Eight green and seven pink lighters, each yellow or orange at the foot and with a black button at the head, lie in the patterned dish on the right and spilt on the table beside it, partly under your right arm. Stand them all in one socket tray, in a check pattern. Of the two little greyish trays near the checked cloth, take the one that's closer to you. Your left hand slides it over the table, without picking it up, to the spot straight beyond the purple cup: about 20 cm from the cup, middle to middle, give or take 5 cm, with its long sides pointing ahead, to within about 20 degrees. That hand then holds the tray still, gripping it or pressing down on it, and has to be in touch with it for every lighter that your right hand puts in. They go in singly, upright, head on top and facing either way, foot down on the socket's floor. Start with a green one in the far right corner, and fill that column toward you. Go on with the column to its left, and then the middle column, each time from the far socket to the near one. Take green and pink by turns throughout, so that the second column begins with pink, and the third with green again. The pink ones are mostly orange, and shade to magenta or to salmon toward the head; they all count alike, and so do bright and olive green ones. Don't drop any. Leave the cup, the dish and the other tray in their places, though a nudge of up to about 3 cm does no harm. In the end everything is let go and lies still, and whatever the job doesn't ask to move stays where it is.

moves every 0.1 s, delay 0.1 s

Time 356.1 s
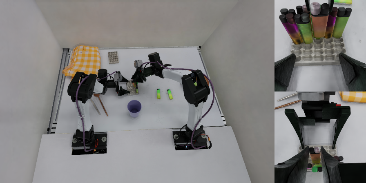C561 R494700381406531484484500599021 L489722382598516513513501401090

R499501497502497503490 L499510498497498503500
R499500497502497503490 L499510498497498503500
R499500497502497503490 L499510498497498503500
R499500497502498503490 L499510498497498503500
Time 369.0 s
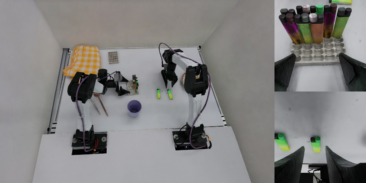C561 R560720381501599483599502514040 L489722382598516513513501401090

R500518495 L499510498497499503500
R500516494 L499510498497498503500
R501515494 L499510498497498503500
R501514494 L499509498497499503500
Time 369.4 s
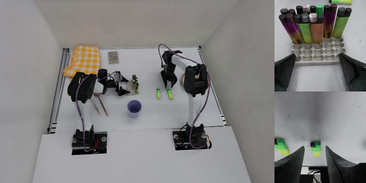C561 R560723381501599483599502514040 L489722382598516513513501401090

R501512494 L499510498497498503500
R501511493 L499509498497498503500
R501510493 L499509499498498503500
R501509493 L499510498497498503500
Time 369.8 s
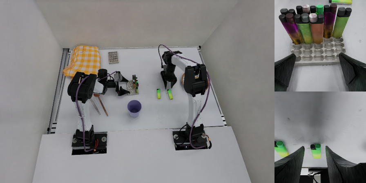C561 R560724381500599484599502514040 L489722382598516513513501401090

R501509493 L499510498497498503500
R501508493 L499510498497498503500
R501507494 L499510498497499503500
R500505496 L499510498497498503500
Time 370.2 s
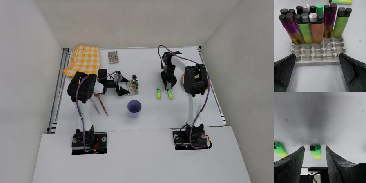C561 R560725380501598482599502514040 L489722382598516513513501401090

R500502499 L499510498497498503500
L499509498497499503500
L499510498497498503500
L499509498497498503500
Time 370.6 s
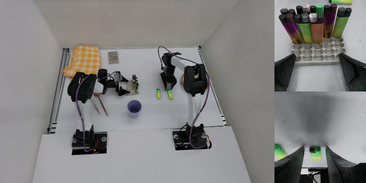C561 R560726379501598481599502514040 L489722382598516513513501401090

R500500500500500500468 L499509499498498503500
R500500500500500500468 L499509498497499503500
R500500500500500500476 L499510498497499503500
R500499500500500500488 L499509498497498503500
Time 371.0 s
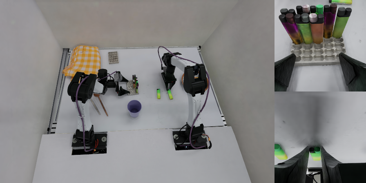C561 R560726379501598481599502514021 L489722382598516513513501401090

R500499500500500500488 L499509499498498503500
R500499500500500500488 L499509499498499503500
R500494500 L499509498497498503500
R500489500 L499509498497498503500
R500476500 L499509499498498503500
R500463500 L499509498498498503500
R499453501 L499509498497499503500
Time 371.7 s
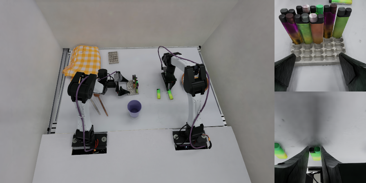C561 R560725379501598480599502514021 L489722382598516513513501401090

R499448501 L499510498497498503500
R500457498 L499509498497498503500
R500466497 L499509499498498503500
R500474496 L499509498497499503500
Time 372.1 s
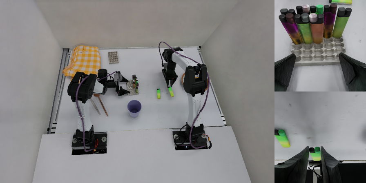C561 R560717380502598479599501514021 L489722382598516513513501401090

R500477499503500501490 L499510498497498503500
R499478501504500501490 L499510498497498503500
R499479502505500501490 L499509499498499503500
R499480503505500501490 L499509498497499503500
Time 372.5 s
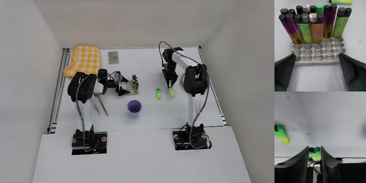C561 R560716379502597477599501514021 L489722382598516513513501401090

R499485503504500501490 L499509498497498503500
R499493502 L499509499498498503500
L499509499498498503500
R499506498 L499509498497498503500
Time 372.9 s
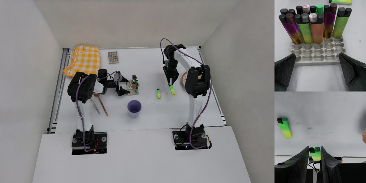C561 R560710380501598483599502514021 L489722382598516513513501401090

R499506499 L499509498497498503500
R500506499 L499510498497498503500
R500505499 L499510498497498503500
R500506499 L499510498497498503500
R500505499 L499510498497498503500
R500505499 L499510498497498503500
R501505499 L499510498497498503500
R500505499 L499510498497498503500
R500505499 L499510498497498503500
R500504500 L499510498497498503500
R500504501 L499510498497498503500
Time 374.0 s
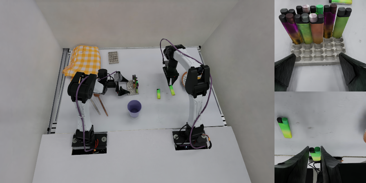C561 R560710379501598482599502514021 L489722382598516513513501401090

R500503501 L499510498497498503500
L499510498497499503500
L499510498497498503500
L499510498497498503500
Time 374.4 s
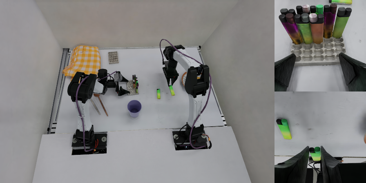C561 R560711379501598481599502514021 L489722382598516513513501401090

L499509498497499503500
R493489500503496506490 L499510498497498503500
R486480500506491511490 L499510498497498503500
R479471499509487516490 L499509499498498503500
R475462499512483519490 L499509498497498503500
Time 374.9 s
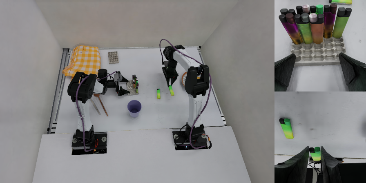C561 R558711379497598481598506517021 L489722382598516513513501401090

R474454500515482521490 L499510498497498503500
R473452501516481522490 L499510498497498503500
R474456501516481522490 L499510498497499503500
R473460500515480521490 L499510498497498503500
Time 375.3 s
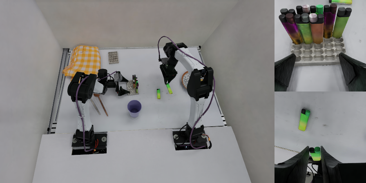C561 R551702379482598489593521531021 L489722382598516513513501401090

R471462500516480521490 L499510498497498503500
R469463499516479521490 L499509498498498503500
R467463499517479522490 L499510498497498503500
R467463499518479522490 L499510498497498503500
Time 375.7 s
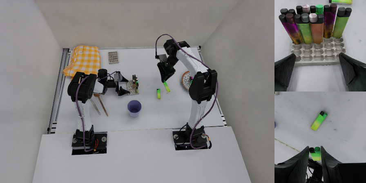C561 R544695378466594493581533548021 L489722382598516513513501401090

R466465499518479521490 L499510498497498503500
R465466500519479521490 L499510498497498503500
R463467501520479522490 L499510498497499503500
R462468500520479522490 L499510498497498503500
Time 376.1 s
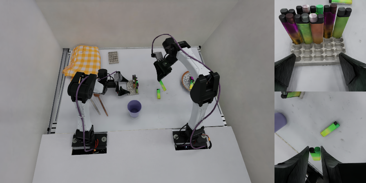C561 R536689377452588496566539564021 L489722382598516513513501401090

R462469501521480522490 L499510498497498503500
R461468501521480522490 L499509498498498503500
R461469501522480522490 L499510498497498503500
R461468502522480523490 L499510498497498503500
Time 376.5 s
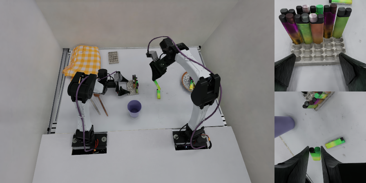C561 R526686376439579496547540578021 L489722382598516513513501401090

R461468501523479523490 L499510498497498503500
R461467502523479523490 L499510498497498503500
R460466501524479523490 L499510498497499503500
R460466500524480524490 L499510498497498503500
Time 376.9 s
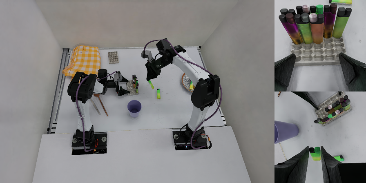C561 R517684375428569494527536589021 L489722382598516513513501401090

R461467499524480524490 L499510498497498503500
R462466500524480524490 L499509498497498503500
R462464501525480524490 L499510498497498503500
R461465500525480524490 L499510498497498503500
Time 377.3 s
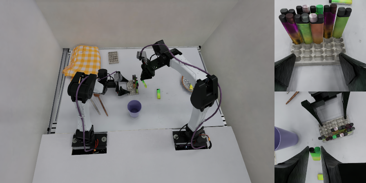C561 R507682374419557490507526596021 L489722382598516513513501401090

R461468499524479524490 L499510498497498503500
R462470498524479524490 L499510498497499503500
R468483499519484518490 L499509498497498503500
R473500500514489512490 L499509498497498503500
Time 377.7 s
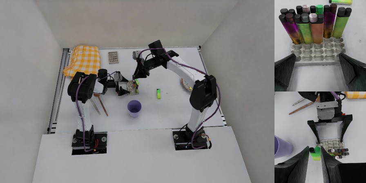C561 R497676373412544485487509599021 L489722382598516513513501401090

R482516501509494507490 L499509498498499503500
R488524503507496506490 L499509498497498503500
R494526505506497506490 L499510498497498503500
R496524507507497506490 L499509499498498503500
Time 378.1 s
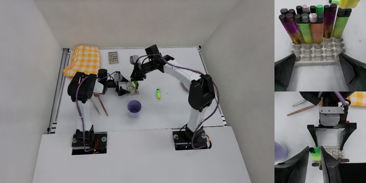C561 R493684372411542481482505598021 L489722382598516513513501401090

R497521508507497506490 L499509498497498503500
R498518509507497506490 L499510498497498503500
R498509509507498507490 L499510498497498503500
R500505509507498507490 L499510498497498503500
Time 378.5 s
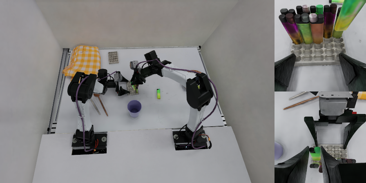C561 R493694372412543481481505598021 L489722382598516513513501401090

R501503508507498507490 L499510498497499503500
R502502508506498506490 L499510498497498503500
R502502508506498506490 L499510498497498503500
R502501508505498505490 L499509498498498503500
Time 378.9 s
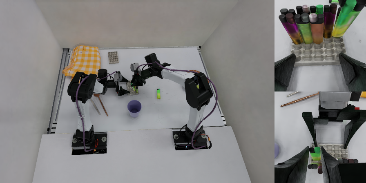C561 R493698372411542481481503598021 L489722382598516513513501401090

R502501507505498505490 L499510498497498503500
R502501507505498505490 L499510498497499503500
R501499506504498505490 L499510498497498503500
R501498506504498505490 L499509498497498503500
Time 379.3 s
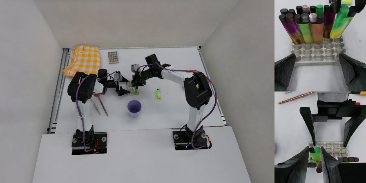C561 R494700373411542482481503598021 L489722382598516513513501401090

R501498507504498506490 L499509498497498503500
R501496506505498506490 L499510498497498503500
R501495506504498505490 L499510498497498503500
R500494505504498505490 L499510498497498503500
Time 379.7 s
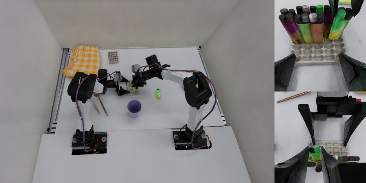C561 R494701373411541482481503598021 L489722382598516513513501401090

R500493505504498505490 L499510498497498503500
R500492505504498505490 L499510498497499503500
R500492505504498505490 L499510498497498503500
R499493504504498504490 L499510498497498503500
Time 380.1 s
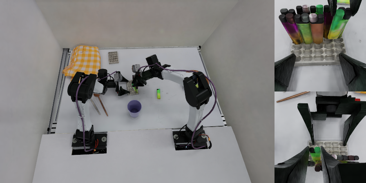C561 R495701373410541482481502598021 L489722382598516513513501401090

R499495503503498503490 L499509498498498503500
R499497502 L499510498497498503500
R499498501 L499510498497498503500
L499510498497498503500
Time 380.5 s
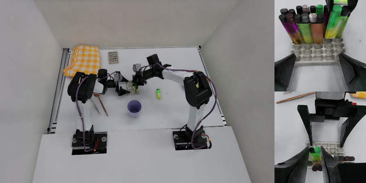C561 R495700374409538481479498598021 L489722382598516513513501401090

L499510498497498503500
L499510498497499503500
R500501501 L499510498497498503500
R501503501 L499510498497498503500
R501505501 L499509498498498503500
R501506501 L499510498497499503500
R501507500 L499510498497498503500
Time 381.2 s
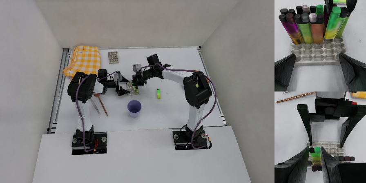C561 R495701375409538481479498598021 L489722382598516513513501401090

R502508499 L499509498497498503500
R502508499 L499509498497499503500
R502509498 L499510498497498503500
R501510497 L499509498497498503500
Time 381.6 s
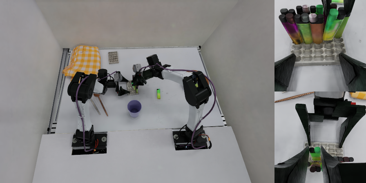C561 R494701375409538481479497598021 L489722382598516513513501401090

R501510497 L499509499498498503500
R501509497 L499509498497498503500
R501509498 L499510498497498503500
R501508498 L499510498497499503500
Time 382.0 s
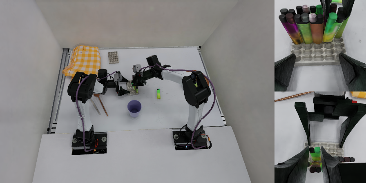C561 R494702375409538481479497598021 L489722382598516513513501401090

R501507498 L499510498497498503500
R501506498 L499510498497498503500
R501506498 L499509498498498503500
R501506498 L499510498497499503500
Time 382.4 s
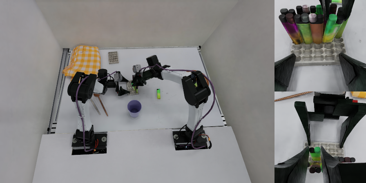C561 R494703375409537481478497598021 L489722382598516513513501401090

R501505498 L499510498497498503500
R502505498 L499510498497498503500
R502505499498502498490 L499509498498498503500
R502505499498502498490 L499510498497499503500
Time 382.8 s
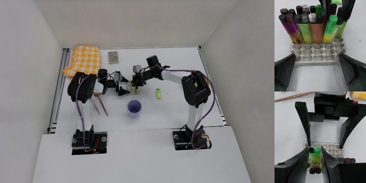C561 R494703375409536481478496597021 L489722382598516513513501401090

R502505499498502497490 L499510498497498503500
R502504499499502497490 L499510498497498503500
R502502500 L499509498497499503500
R501502500 L499510498497498503500
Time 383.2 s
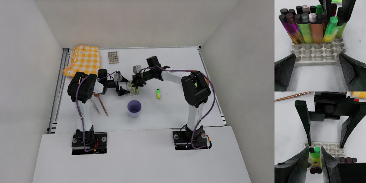C561 R494704375409536481479497598021 L489722382598516513513501401090

R501496500499504500490 L499509498497498503500
R500491501499506502490 L499509499498498503500
R499482499499505502490 L499509498497499503500
R497474497500504502490 L499510498497498503500
R494461495 L499509498497498503500
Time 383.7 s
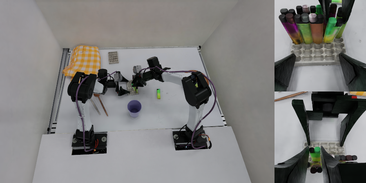C561 R494704375408537485483498599021 L489722382598516513513501401090

R491447493 L499509499498498503500
R492448493501499504490 L499509498497498503500
R491451494502497505490 L499510498497498503500
R492467500504497506490 L499510498497498503500
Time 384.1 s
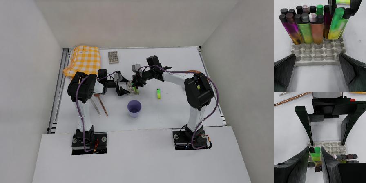C561 R494700373409540487487502599021 L489722382598516513513501401090

R495481502505497506490 L499510498497498503500
R494482503506497507490 L498510498497498503500
R495486503506497507490 L498510498497498503500
R496491504506497507490 L499510498497498503500
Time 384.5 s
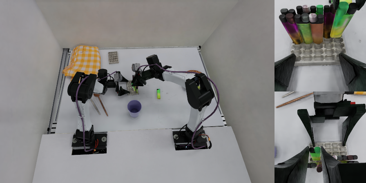C561 R494699373409540487487503599021 L489722382598516513513501401090

R497493504506497507490 L499510498497498503500
R497491505506497507490 L499510498497498503500
R497491506506497507490 L499510498497498503500
R498492507506497507490 L499510498497498503500
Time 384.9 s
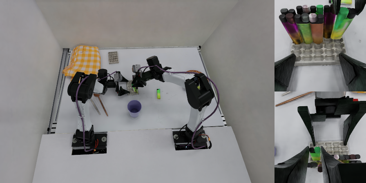C561 R494701372409540487487503599021 L489722382598516513513501401090

R498494507505497507490 L499510498497498503500
R498494506505497506490 L499510498497498503500
R498494507505497506490 L499510498497498503500
R497493506505496506490 L498510498497498503500
